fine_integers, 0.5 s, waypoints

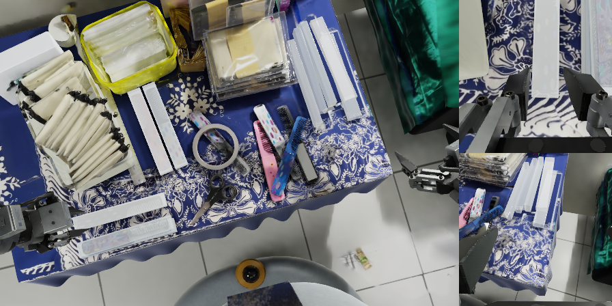R 290 -333 190, 76 23 -61, 27 -96 -2, 98. L 311 296 31, 4 -53 -85, -100 -8 0, 35. Camera 157 37 1153, 19 -5 -98, -24 -97 0
28959,-33294,18976,-26754,-3508,-13130,9840,31113,29608,3086,19852,-18391,5631,3485

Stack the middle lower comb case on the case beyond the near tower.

28959,-33294,18976,-26754,-3508,-13130,9840,31488,26942,4586,22907,-15180,6579,3514
